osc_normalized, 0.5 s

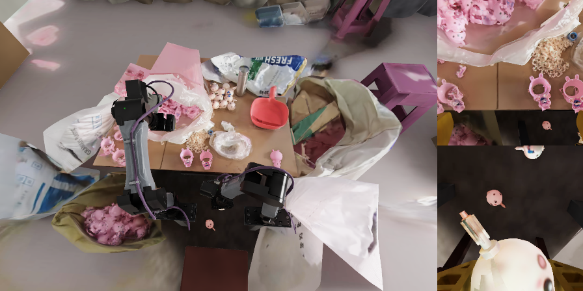R 55 -3 344, -3 4 -100, 14 -99 -4, 44. L 271 264 717, 47 2 -88, 1 -100 -1, 93. Camera -156 12 1336, 49 1 -87, 6 -100 2

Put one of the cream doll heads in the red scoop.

[0.294, -0.158, 0.631, -0.001, -0.162, -0.020, 0.28, 0.000, 0.000, 0.000, 0.000, 0.000, 0.000, -1.00]
